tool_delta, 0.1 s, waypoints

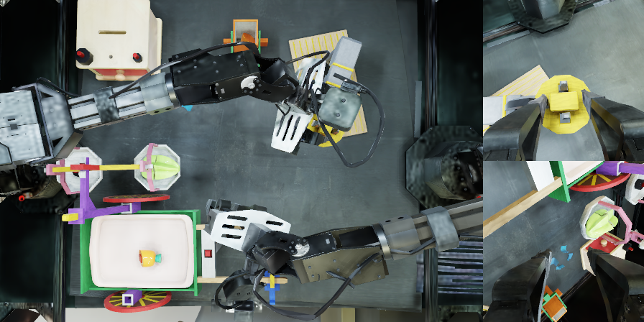R -44 651 -63, -56 80 22, -77 -60 21, 37. L 144 631 81, 66 71 -25, -36 0 -93, 37. Camera 852, -1 100 3, 100 1 0

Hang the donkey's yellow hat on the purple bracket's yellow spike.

R499499500500499501501 L504500496500500500483
